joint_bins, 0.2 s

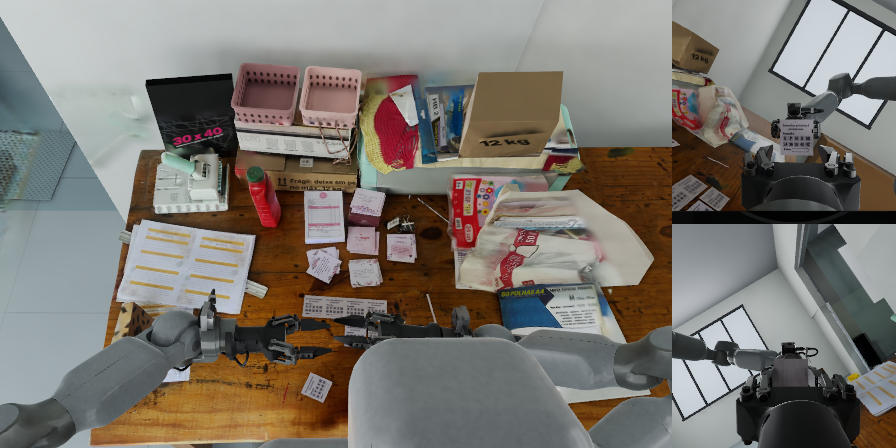R joints 8 33 -93 102 99 33 -50, 333 31 262, 8 99 15, 87 1 -50, 50. L joints 25 -23 44 -100 -77 -4 55, 322 57 243, 2 -100 -2, -86 -2 51, 69. Camera -20 52 1297, 49 -1 -87, -1 -100 1

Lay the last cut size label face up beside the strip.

124 127 133 128 126 126 128 111 128 126 128 127 129 129 124 192
